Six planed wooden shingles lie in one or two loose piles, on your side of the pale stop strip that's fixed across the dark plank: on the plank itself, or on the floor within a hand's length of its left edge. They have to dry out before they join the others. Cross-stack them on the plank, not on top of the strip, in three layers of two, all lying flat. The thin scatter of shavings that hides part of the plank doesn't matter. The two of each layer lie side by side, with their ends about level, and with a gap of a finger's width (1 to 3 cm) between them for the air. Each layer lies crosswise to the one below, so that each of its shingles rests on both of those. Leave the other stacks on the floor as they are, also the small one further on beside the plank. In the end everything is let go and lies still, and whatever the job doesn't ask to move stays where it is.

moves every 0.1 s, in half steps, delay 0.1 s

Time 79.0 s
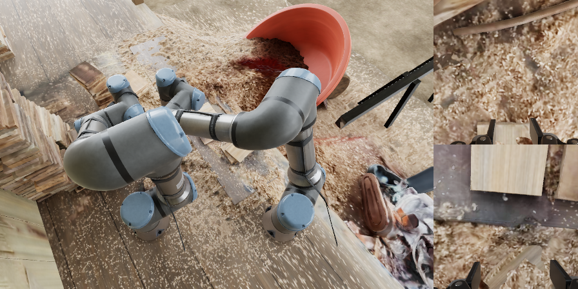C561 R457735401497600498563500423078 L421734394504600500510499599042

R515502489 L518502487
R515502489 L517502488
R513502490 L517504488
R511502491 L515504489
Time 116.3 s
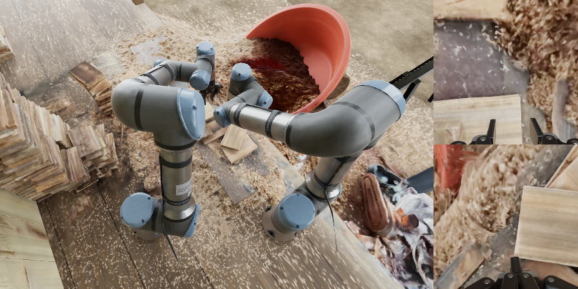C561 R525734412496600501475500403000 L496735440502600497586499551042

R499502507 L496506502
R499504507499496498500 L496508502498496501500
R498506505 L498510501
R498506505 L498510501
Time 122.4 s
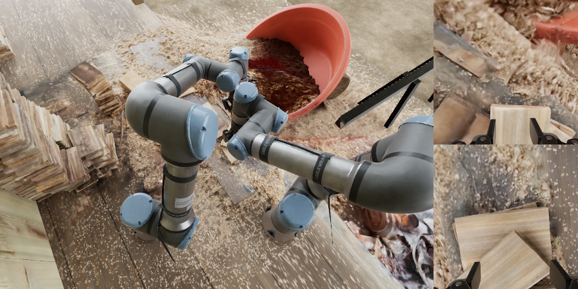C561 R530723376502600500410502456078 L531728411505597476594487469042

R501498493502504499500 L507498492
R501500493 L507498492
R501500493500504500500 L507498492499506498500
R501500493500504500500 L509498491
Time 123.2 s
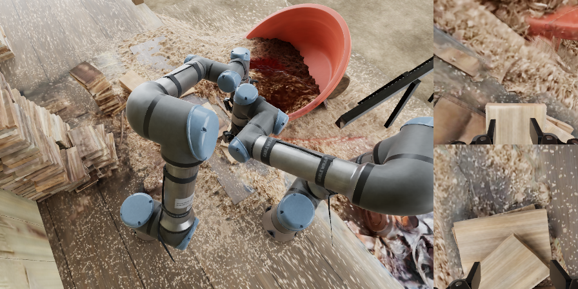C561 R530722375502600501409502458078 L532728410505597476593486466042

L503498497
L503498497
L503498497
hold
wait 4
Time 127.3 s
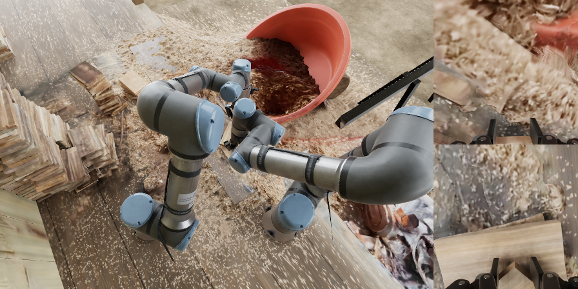C561 R531737372502600501409502459036 L535743412505597477593487465042

R500498504502500499464
R500498504502500499465
R500498504502500499465
R500498504
R500498504
R500498504
R500498504
R500496504 L498498496
R500492504 L499496498
R499484507 L497486499
R497476508 L497478499
R497466508509500505490 L496460502504500505500
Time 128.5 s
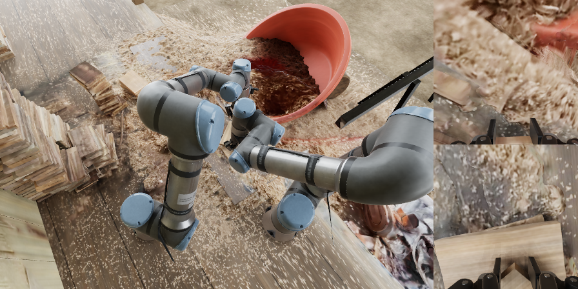C561 R531737372503600501409503459034 L535742412505597477593487465042

R499460507515500509490 L496446502512500508500
R499456507521500512490 L496434502518500511500
R500456504524500515490 L497426499522500514500
R500460504523500516490 L499434498520500515500
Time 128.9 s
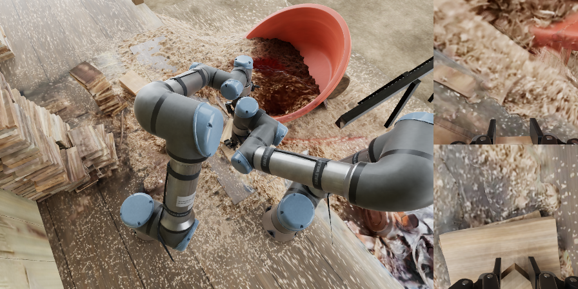C561 R530732373499600507409502459033 L534735413502598483593492464042

R500466504521500512490 L499444498517500512500
R500476504515500509490 L498462496513500509500
R501484506511502506490 L501474497507500506500
R501490506506502504490 L501486497
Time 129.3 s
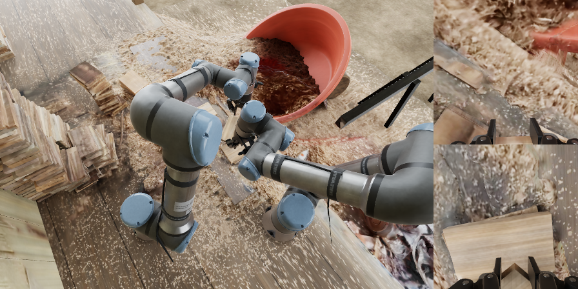C561 R530728373494599514409500459033 L534729413497599490593499464042

R500494504 L500494496
R500496504 L500498496
R500496504 L500498496
R502498504 L500500496
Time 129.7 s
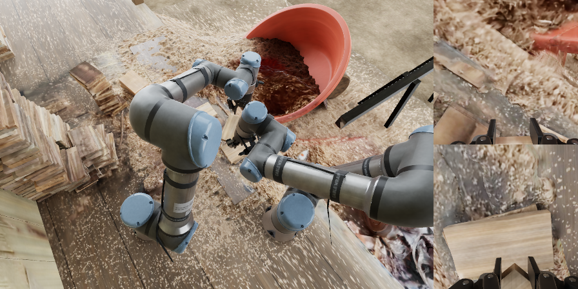C561 R530728373493599515409500459033 L534728413496599491593500464042

R502498504 L500500496
R501498513502494499490 L493500503500494500500
R500498520500488500490 L483500512500488500500
R500498529499482498490 L474500520500482500500
R498496534499478498490 L468502526500478500500
R499496536499476498490 L464502527500476500500
R498496529500480500490 L471502522500480500500
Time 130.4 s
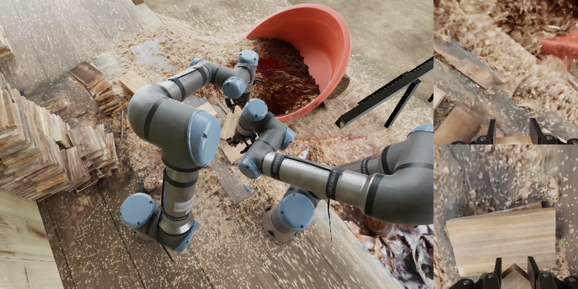C561 R530728375493599513412500452032 L531728416497600491596500471042

R497496532500480500490 L470504520500480500500
R497496532499480498490 L468504521500480500500
R497498537499478498490 L467504524499478498500
R498498538499476498490 L463504525499476498500
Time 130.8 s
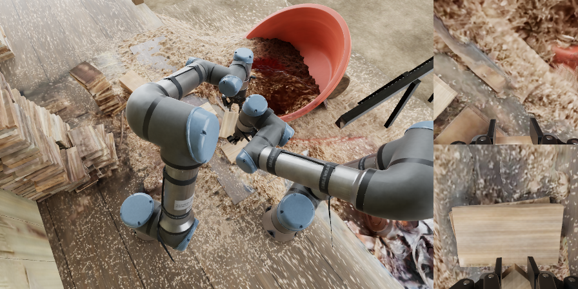C561 R530728379492599512417500445032 L527728419498600492598500480042

R497498537499478498490 L467502524499478498500
R497498537499478498490 L465502525500476500500
R496498539499478498490 L464504523500476500500
R497498541497476499490 L462504524500474500500
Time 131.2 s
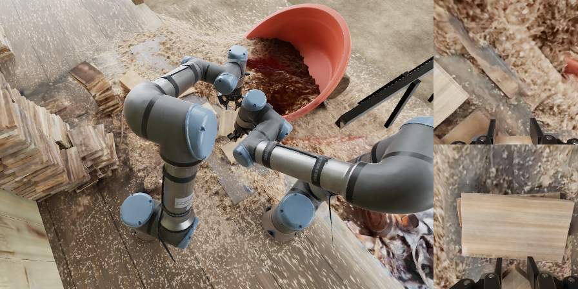C561 R530728382492599510422500437031 L523728423499600492599500489042

R495498542497474499490 L461504524500474500500
R497498541497476499490 L464504523500476500500
R495498542499474498490 L464504523500476500500
R496498544499474498490 L464504523502474499500
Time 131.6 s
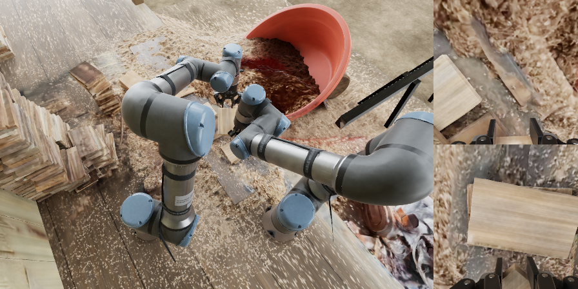C561 R530728387492599507429499429031 L519728426500600493600500500042

R494498545499474498490 L462506524502474499500
R495500546499474498490 L461506524502474499500
R493500543499476498490 L463506521500476500500
R494500545499476498490 L463506521500476500500
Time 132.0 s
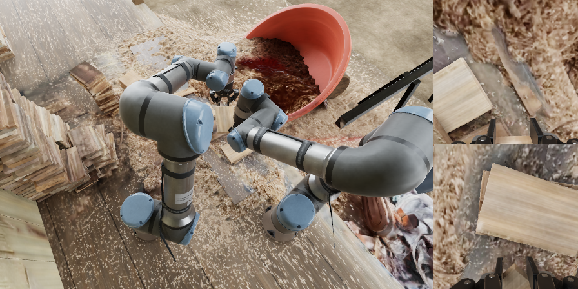C561 R529729391492600506438499422030 L514728430501600494599500511042

R494500545498474496490 L463506521500474500500
R493502547498474496490 L462508522500474500500
R492502550498472496490 L462510522500472500500
R493502543501476497490 L468510517500476500500
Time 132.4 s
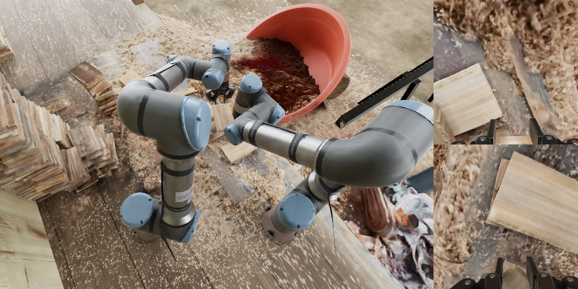C561 R529729396493600504446499416029 L509729433501600495598500521042

R491502544501476497490 L468512517500476500500
R491504544501476497490 L466512517500476500500
R490504546501476497490 L464514518500476500500
R491504548499474498490 L464514518500474500500
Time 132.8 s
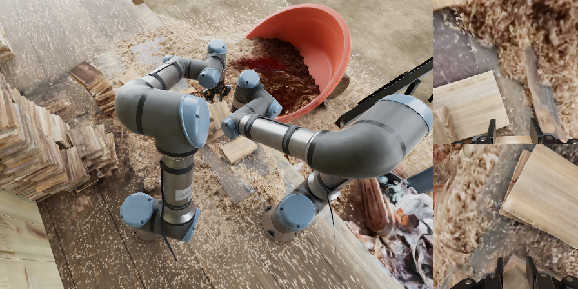C561 R528730401494600503455500411029 L505729435501600496595500531042

R492504545499476498490 L467514515500476500500
R490506542499478498490 L471516513500478500500
R491508539499480498490 L474516512500480500500
R492508535501482497490 L475518509497482499500
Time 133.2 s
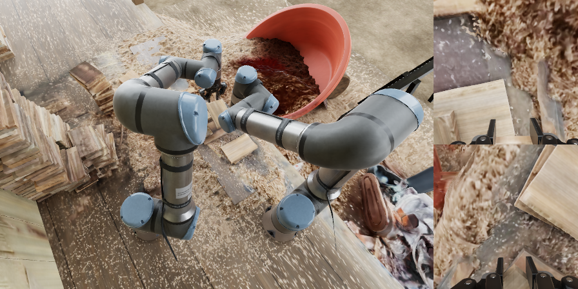C561 R527731406495600501464499407028 L501730437501600497591500541042

R491508533502484499490 L479518507497484499500
R492508530502486499490 L481516506497486499500
R493506527502488499490 L483516506497488499500
R492506526502488499490 L485514507500488500500
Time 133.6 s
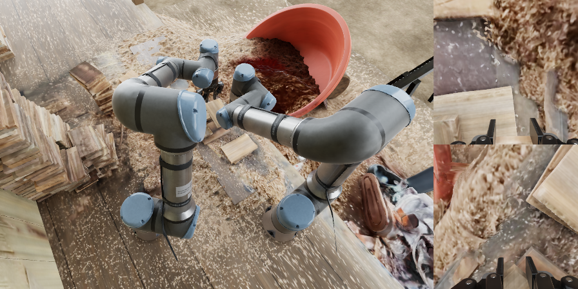C561 R526732409496600501470499405028 L498732439502600497589500547042

R494504525502490499490 L487514506500490500500
R494504520502492499490 L491512504500492500500
R495504518500492500490 L492514501500494500500
R494504516 L494514501
